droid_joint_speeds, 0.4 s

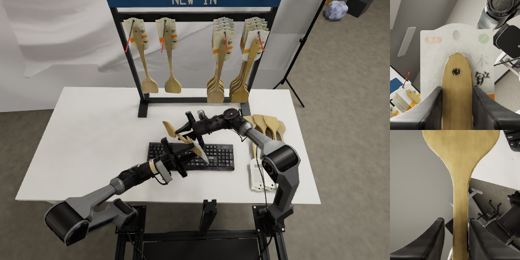R joints 20 109 -79 79 64 17, 285 84 251, -14 93 -35, -52 -37 -77, 23. L joints -37 64 -21 38 -67 22, 165 29 358, 29 -90 32, -50 -43 -76, 28. Camera -146 24 1016, 51 0 -86, 0 -100 0

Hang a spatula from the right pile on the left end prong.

[0.00, 0.01, -0.01, 0.00, 0.01, -0.02, 0.03, 0.01, 0.01, 0.00, 0.00, -0.01, -0.05, 1.00]
